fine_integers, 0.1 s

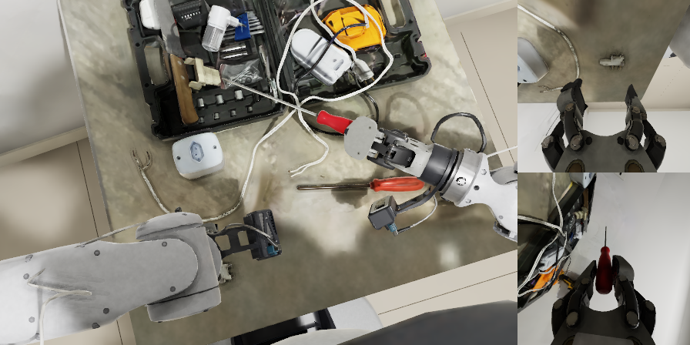R 356 -173 182, 66 74 -14, -29 42 86, 25. L 237 95 93, 1 -1 -100, -100 3 -1, 71. Camera 224 11 814, 17 -5 -98, -28 -96 0
35630,-17257,18192,1959,19118,13608,2544,23737,9545,9278,21866,-22550,264,7121

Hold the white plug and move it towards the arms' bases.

35644,-17269,18195,1963,19110,13597,0,22525,9416,5770,21906,-22503,-14,7232
